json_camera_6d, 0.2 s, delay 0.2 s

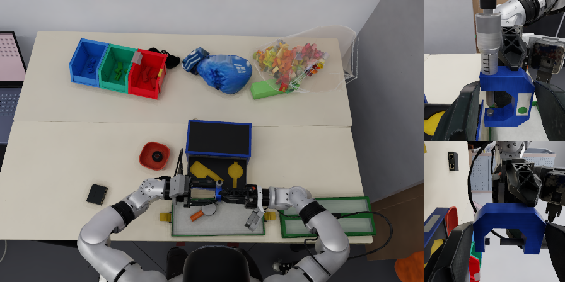R 28 149 869, -100 -5 -1, 2 -35 -93, 54. L 5 137 855, 100 3 1, -3 93 -36, 40. Camera 1018, 2 -37 -93
{"right": {"position": [0.028, 0.149, 0.869], "rotation": [-0.039, 0.934, -0.355, 0.024, -0.354, -0.935], "gripper": 0.054}, "left": {"position": [0.005, 0.137, 0.855], "rotation": [0.020, -0.364, -0.931, -0.028, 0.931, -0.364], "gripper": 0.040}}

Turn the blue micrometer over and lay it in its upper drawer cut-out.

{"right": {"position": [0.030, 0.149, 0.869], "rotation": [-0.039, 0.934, -0.355, 0.025, -0.354, -0.935], "gripper": 0.065}, "left": {"position": [0.006, 0.138, 0.855], "rotation": [0.017, -0.364, -0.931, -0.027, 0.931, -0.365], "gripper": 0.000}}
